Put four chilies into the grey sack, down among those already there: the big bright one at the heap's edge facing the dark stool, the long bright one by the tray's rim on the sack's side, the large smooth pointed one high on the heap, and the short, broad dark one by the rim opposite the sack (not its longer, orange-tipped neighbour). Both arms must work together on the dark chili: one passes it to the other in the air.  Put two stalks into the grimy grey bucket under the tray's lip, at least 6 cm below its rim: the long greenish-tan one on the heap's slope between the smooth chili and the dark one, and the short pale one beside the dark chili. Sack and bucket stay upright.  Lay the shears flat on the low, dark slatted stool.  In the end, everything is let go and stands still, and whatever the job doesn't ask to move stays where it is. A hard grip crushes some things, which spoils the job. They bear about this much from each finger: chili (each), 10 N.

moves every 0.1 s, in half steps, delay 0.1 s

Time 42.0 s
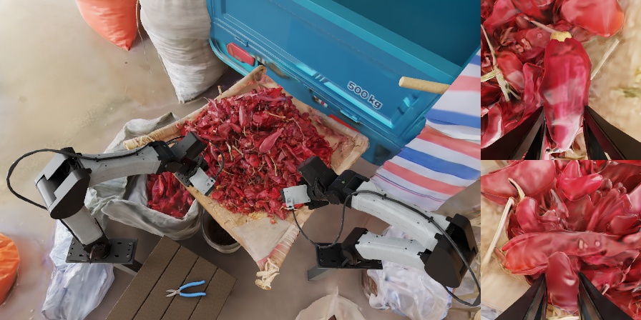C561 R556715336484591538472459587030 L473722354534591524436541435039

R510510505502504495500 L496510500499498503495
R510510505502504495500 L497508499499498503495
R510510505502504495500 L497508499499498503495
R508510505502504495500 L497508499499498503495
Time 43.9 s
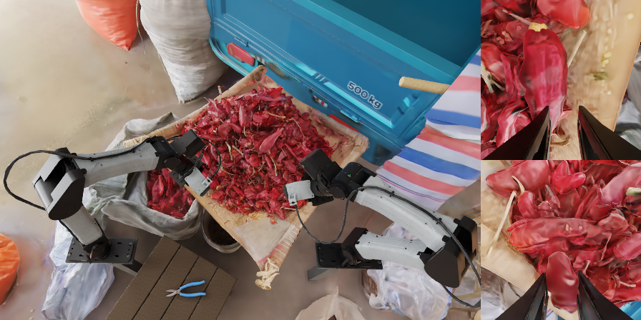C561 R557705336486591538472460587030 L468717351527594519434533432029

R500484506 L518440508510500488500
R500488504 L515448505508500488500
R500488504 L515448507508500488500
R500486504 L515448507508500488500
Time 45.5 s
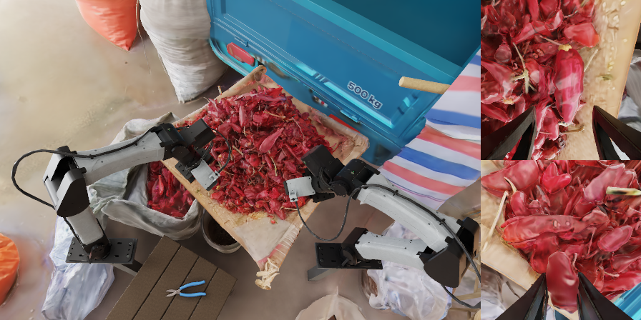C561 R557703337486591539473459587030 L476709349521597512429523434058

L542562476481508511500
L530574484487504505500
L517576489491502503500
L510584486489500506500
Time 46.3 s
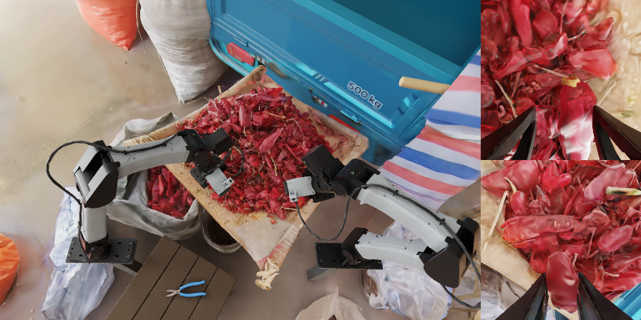C561 R557703337486591539473459587030 L483721349518598507426518435058

L494546479489502506500
L494544479489502506500
L494544479490502508495
L494544479489502506495
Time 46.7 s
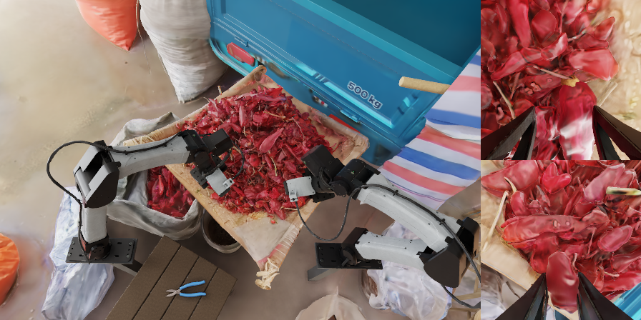C561 R557703337486591539473459587030 L483722349518598507426518435056

L495540481489502506495
L496536482491502505495
L496536482491502505495
L496534484491502505495
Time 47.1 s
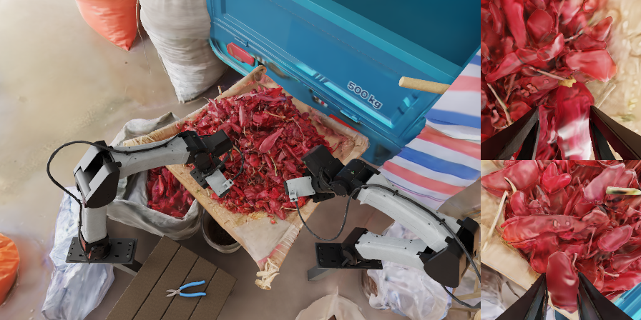C561 R557703337486591539473459587030 L482722349517598507426517435050

L498534484491502505495
L498534484491502505495
L498534484491502505508
L496524484491502505500
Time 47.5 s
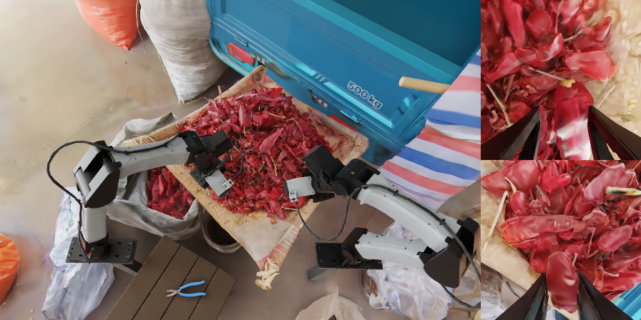C561 R557703337486591539473458587030 L482722348517598507426517435049

L496512484491502505500
L496490484491502505500
L497468486493502503500
L498450488494502502500
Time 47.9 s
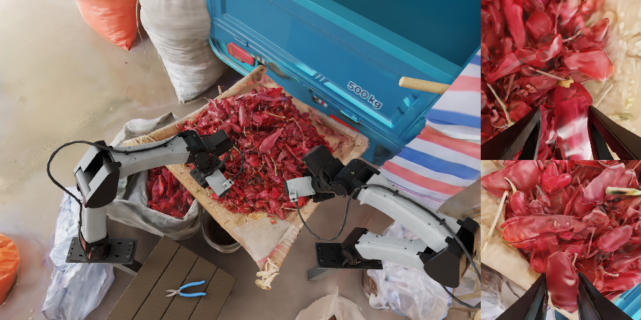C561 R557703337486591539473458587030 L481721347514599504426513435047

L506434498
L512444504502500493500
L512462504502500493500
L507474502
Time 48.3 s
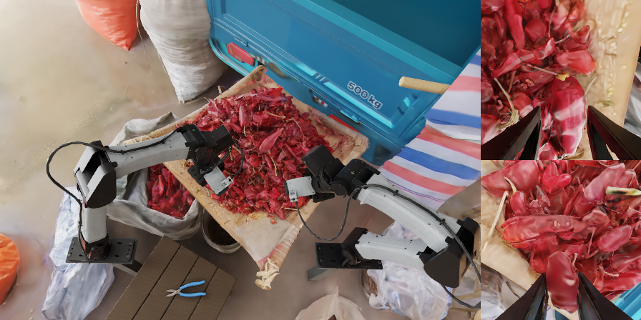C561 R557703337486591539473458587030 L481716346513599502425511434047

L508474504
L508476504
L508476504
L505480502
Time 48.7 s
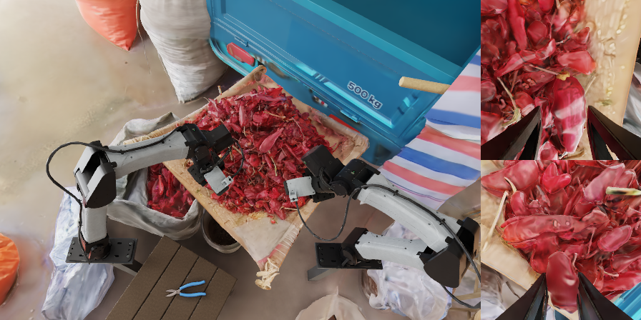C561 R557703337486591539473458587030 L481715346514599502425512434047

L503486501
L503490501
L501490502
L501492502
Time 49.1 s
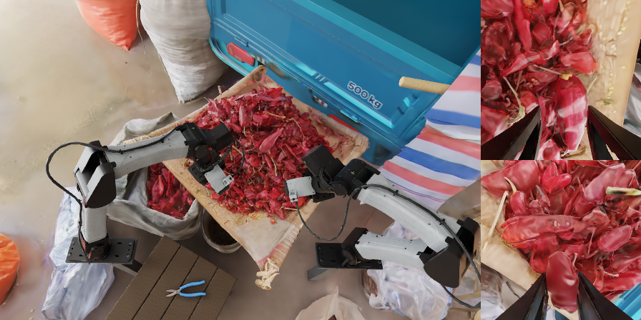C561 R557703337486591539473458587030 L482714346515599502425513435047

L500494500
L500494500
L500494500
hold
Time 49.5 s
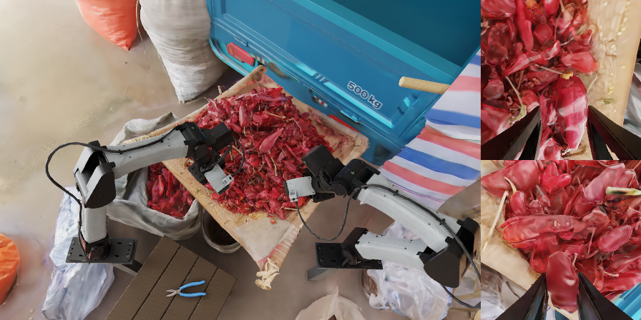C561 R557703337486591539473458587030 L482713347515599503426513435047

hold
hold
hold
L498506501501502502514
L496512500501504502513
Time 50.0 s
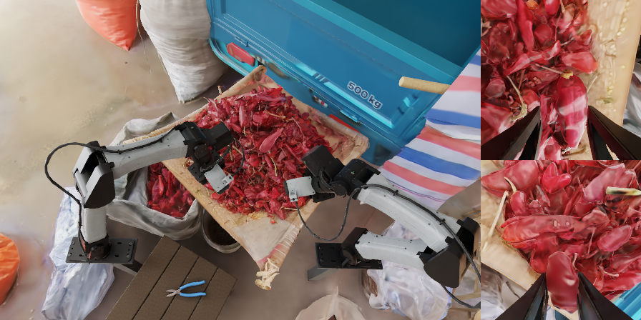C561 R557703337486591539473458587030 L482713346515599503426513435054

L492516501501506502507
L489522500500508504500
L485528499498508505500
L485532499498510505500
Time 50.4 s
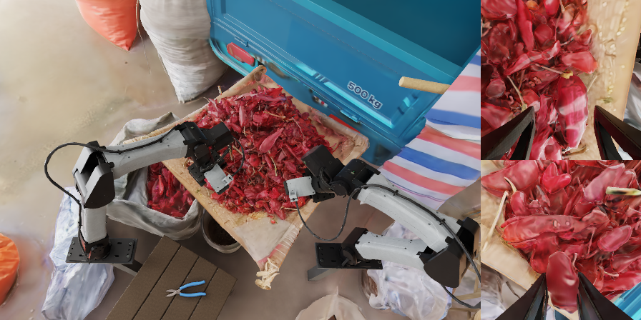C561 R557703337486591539473458587030 L482713346515599503425513435060

L482536498498510505500
L482536498498512505500
L480536499496510508500
L485536499498508505500
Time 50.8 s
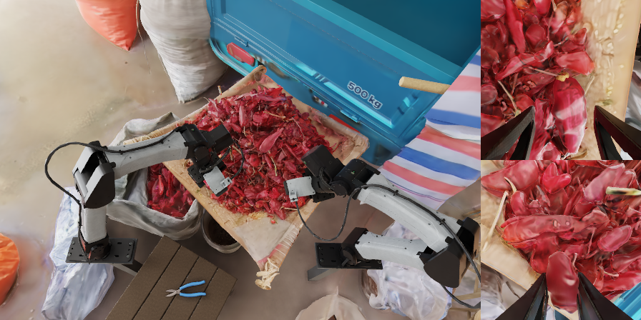C561 R557703337486591539473458587030 L481716346514599502422512438060

L487538500498506505500
L485538501498504505500
L487540500498504505500
L487542500496504506500
